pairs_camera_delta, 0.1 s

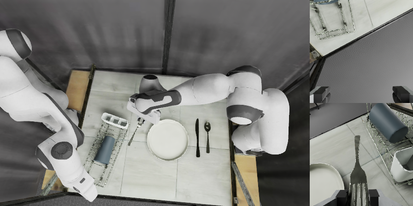R -76 100 1143, -19 81 56, -84 -43 33, 23. L -324 375 861, -4 76 64, 85 36 -38, 76. Camera 1234, 2 -34 -94

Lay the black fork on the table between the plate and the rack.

R: position x=-19 y=-7 z=+34 rotation rx=-4.4 ry=-11.3 rz=-9.3 grip=-23 | L: position x=+0 y=+0 z=+0 grip=+1
